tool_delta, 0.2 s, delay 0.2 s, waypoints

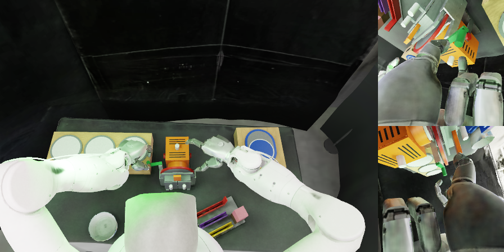R 47 987 400, -56 83 6, 35 30 -89, 95, tips -62 -42 198, -64 -157 197, -26 -78 97, -6 -80 91, 13 -87 80. L -139 1000 387, 26 97 1, -3 0 100, 29, tips -45 78 195, -45 114 195, -25 78 97, -4 81 92, 15 85 82. Camera 1220, 2 88 48, 100 -2 0

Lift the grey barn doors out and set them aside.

R493502500503497502500 L500500500500500500503t500501500i500499500
